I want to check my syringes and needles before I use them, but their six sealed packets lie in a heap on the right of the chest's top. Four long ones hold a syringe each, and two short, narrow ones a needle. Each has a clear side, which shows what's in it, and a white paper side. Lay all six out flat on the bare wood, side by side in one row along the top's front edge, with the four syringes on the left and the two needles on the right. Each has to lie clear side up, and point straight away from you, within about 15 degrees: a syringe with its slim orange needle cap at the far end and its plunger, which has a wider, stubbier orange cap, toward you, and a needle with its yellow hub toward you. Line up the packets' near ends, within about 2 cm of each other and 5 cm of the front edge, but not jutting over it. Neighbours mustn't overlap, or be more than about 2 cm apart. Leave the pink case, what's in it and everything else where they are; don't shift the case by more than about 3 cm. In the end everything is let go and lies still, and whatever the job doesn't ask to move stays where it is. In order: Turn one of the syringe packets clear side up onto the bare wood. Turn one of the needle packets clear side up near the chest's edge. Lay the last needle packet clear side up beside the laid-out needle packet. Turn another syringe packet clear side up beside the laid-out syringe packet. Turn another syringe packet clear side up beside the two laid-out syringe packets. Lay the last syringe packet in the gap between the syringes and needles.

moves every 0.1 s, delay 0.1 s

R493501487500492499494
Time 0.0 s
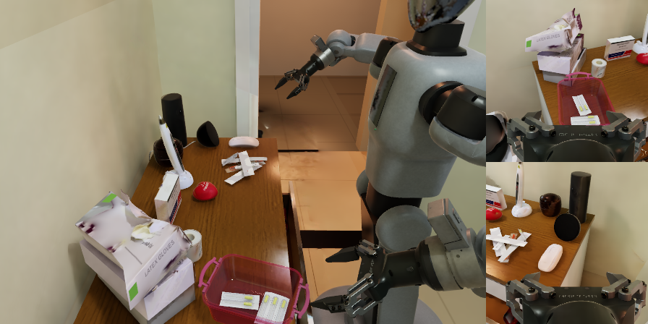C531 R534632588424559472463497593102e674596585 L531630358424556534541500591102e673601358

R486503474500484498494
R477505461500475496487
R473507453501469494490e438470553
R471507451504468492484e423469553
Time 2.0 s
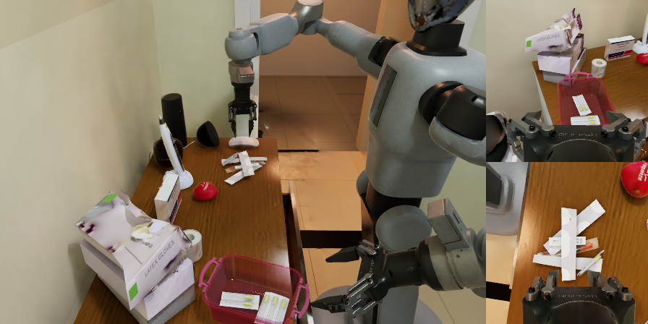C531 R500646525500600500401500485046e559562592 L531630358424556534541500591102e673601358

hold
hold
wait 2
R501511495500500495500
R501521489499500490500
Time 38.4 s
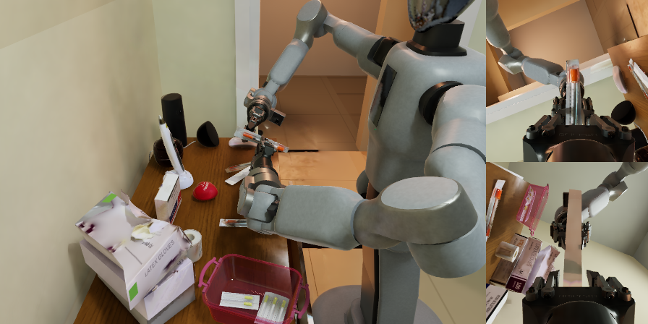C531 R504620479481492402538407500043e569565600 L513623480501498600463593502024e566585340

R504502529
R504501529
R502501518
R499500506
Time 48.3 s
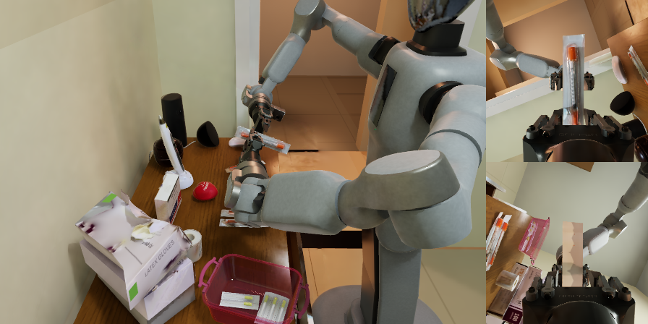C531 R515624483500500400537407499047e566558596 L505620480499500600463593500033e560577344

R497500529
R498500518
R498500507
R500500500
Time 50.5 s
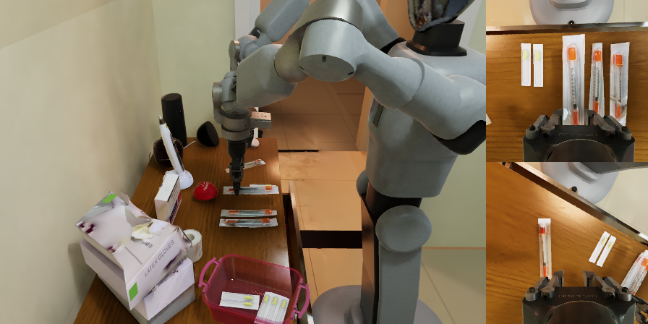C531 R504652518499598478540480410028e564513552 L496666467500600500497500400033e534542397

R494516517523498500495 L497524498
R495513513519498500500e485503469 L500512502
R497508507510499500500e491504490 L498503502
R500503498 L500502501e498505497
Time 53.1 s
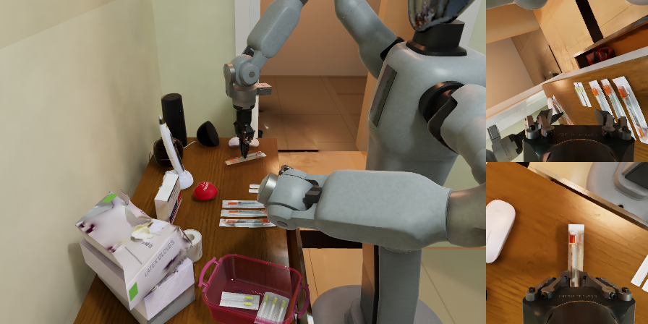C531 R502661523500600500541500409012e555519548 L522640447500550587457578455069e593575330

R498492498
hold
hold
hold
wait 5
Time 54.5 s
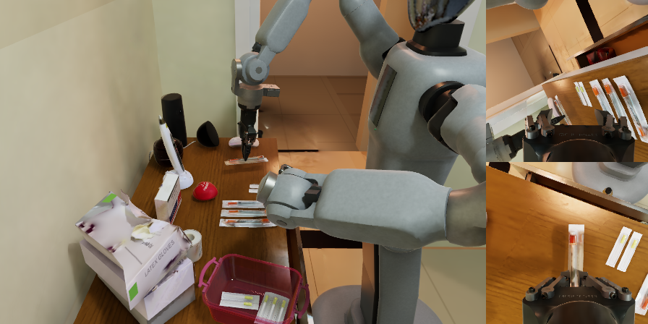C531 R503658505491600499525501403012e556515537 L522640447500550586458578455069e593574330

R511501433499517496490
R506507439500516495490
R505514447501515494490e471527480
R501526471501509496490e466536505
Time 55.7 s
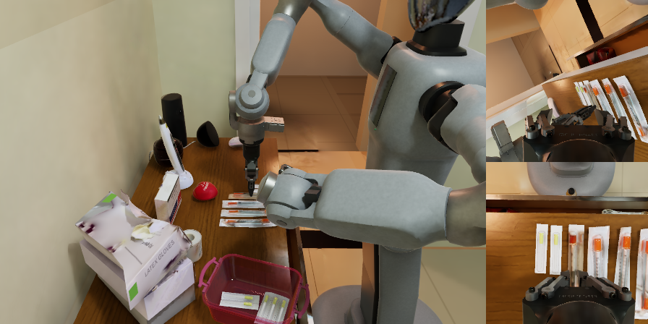C531 R507671478500600499498499400013e539532533 L522640447500550586458578455069e593574330

R500500500500500500514
R500500500500500500512
R500500500500500500510
hold
hold
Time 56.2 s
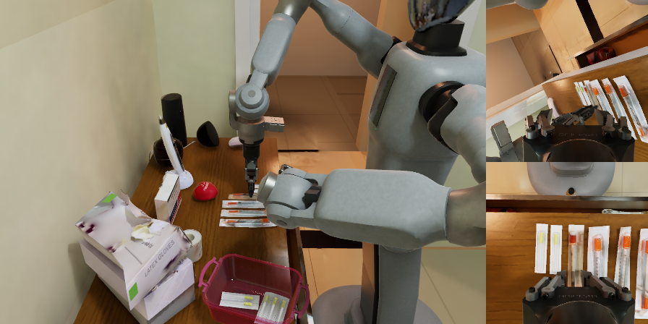C531 R507671478500600499498499400023e540532534 L522640447500550586458578455069e593574330

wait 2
R500486500
R500471500
R495456503496500501515e513493540
R493450508493500501515e515498557
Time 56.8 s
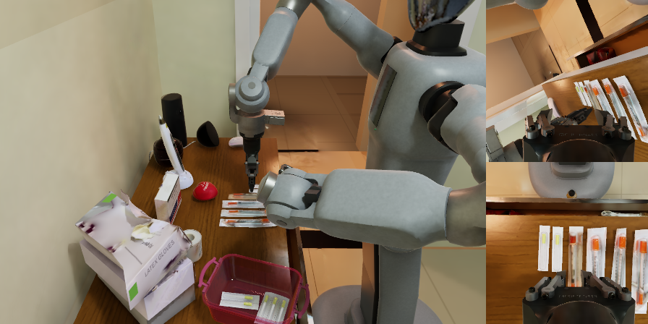C531 R507661479500600498499498400027e543529540 L522640447500550586458578455069e593574330

R493456511489501500531
R493463511487500501523
R493473512489500501528
R494478510491500500517e514509537
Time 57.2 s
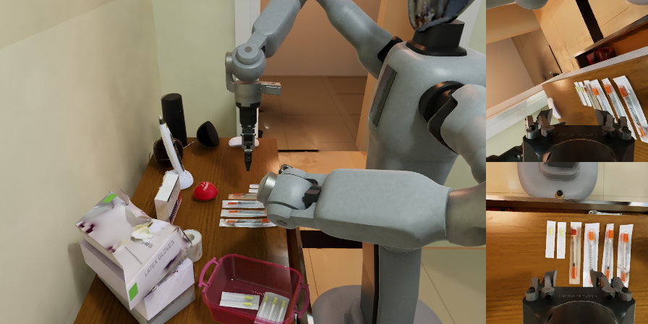C531 R504645484500598481498481402064e550530559 L522640447500550586458578455069e593574330

R497488505495500500510e506509522
R499496501
hold
hold
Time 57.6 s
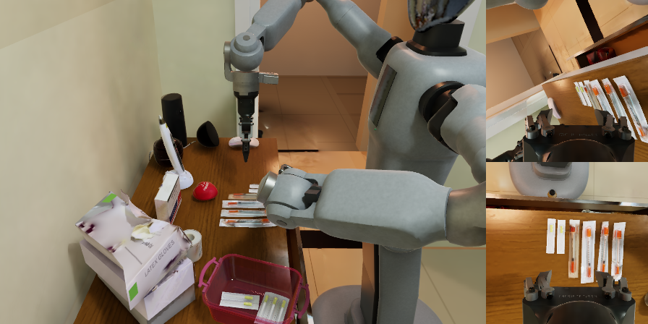C531 R504643485500598478498478402070e552531565 L522640447500550586458578455069e593574330

hold
hold
hold
hold
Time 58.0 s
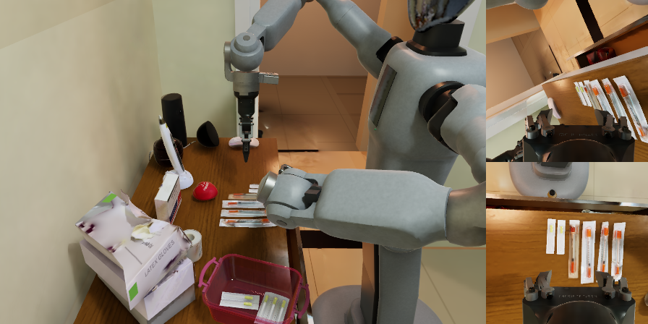C531 R504643485500598478498478402070e552531565 L522640447500550586458578455069e593574330

hold
hold
hold
hold
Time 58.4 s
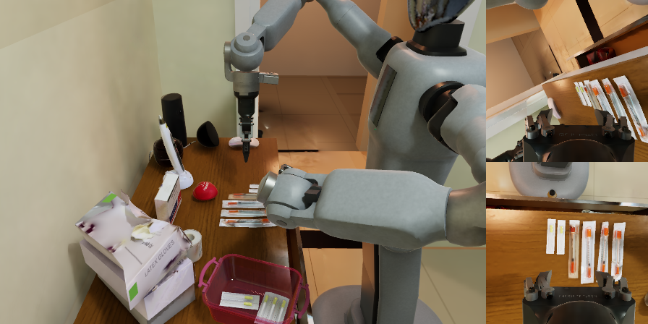C531 R504643485500598478498478402070e552531565 L522640447500550586458578455069e593574330

hold
hold
hold
hold
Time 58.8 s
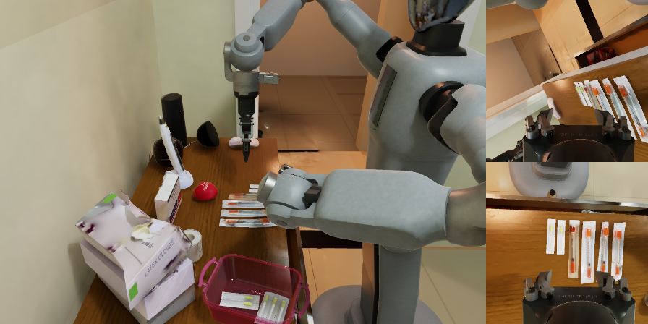C531 R504643485500598478498478402070e552531565 L522640447500550586458578455069e593574330

done
